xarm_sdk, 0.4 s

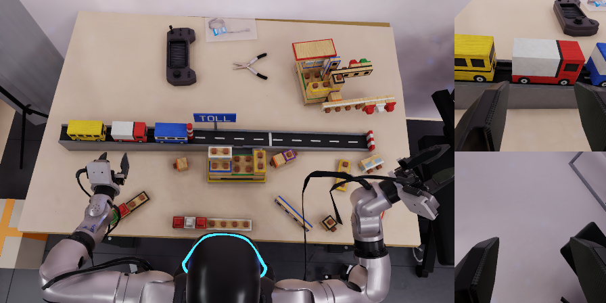R 274 -412 391, 42 -73 53, -48 -68 -56, 55. L 327 312 139, 96 3 -29, 3 -100 0, 51. Camera 49 -6 985, 34 2 -94, 6 -100 0
right.set_servo_cartesian([274.3, -411.6, 391.3, -46.4, -39.8, 178.6])
right.set_gripper_position(569)
left.set_servo_cartesian([327.1, 312.1, 139.1, -179.8, -73.4, 1.6])
left.set_gripper_position(531)

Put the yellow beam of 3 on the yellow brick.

right.set_servo_cartesian([230.6, -454.7, 375.2, -61.4, -31.2, 175.9])
right.set_gripper_position(574)
left.set_servo_cartesian([330.2, 308.2, 144.2, -180.4, -75.0, 1.7])
left.set_gripper_position(533)
